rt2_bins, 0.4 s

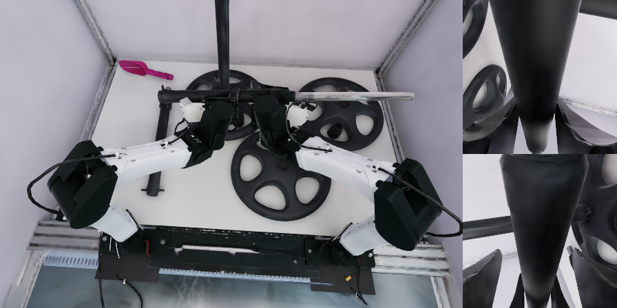R 396 -38 229, 96 0 -28, -27 -10 -96, 75. L 394 30 224, 97 -4 -24, 24 6 97, 37. Camera -107 9 825, 46 2 -89, 6 -100 0

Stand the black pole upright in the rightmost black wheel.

0 128 128 127 127 129 128 255 128 128 128 128 128 128 255
